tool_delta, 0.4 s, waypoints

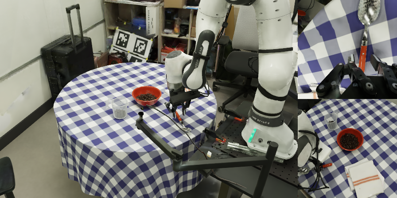R 154 830 1125, 14 99 3, -94 14 -30, 40. Camera 855, 0 55 84, 100 0 0

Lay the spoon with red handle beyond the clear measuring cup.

R495504506501499502501
